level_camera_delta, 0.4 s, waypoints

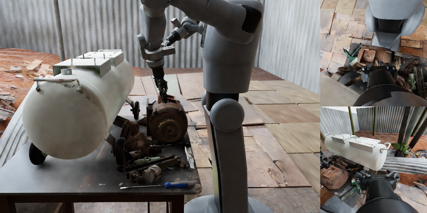R -42 229 1718, -75 58 -33, -41 -1 91, 102. L 20 377 1278, 20 96 22, 29 15 -95, 24. Camera 572, 0 30 95, 100 0 0

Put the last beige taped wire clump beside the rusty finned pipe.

L500500500500500500476
